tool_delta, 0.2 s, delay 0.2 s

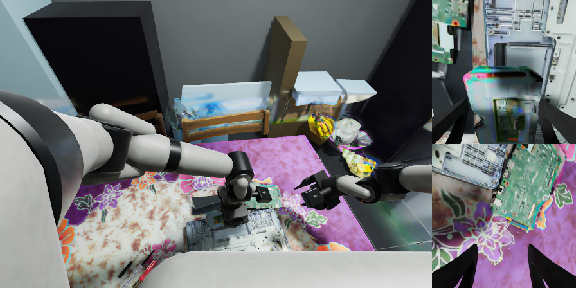R 271 601 352, -52 82 23, -36 -45 82, 49. L 46 626 301, 0 100 1, 19 0 -98, 68. Base. Camera 695, 0 72 69, 100 0 0

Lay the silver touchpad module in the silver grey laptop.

R500500500500500500501 L512526517498499502487
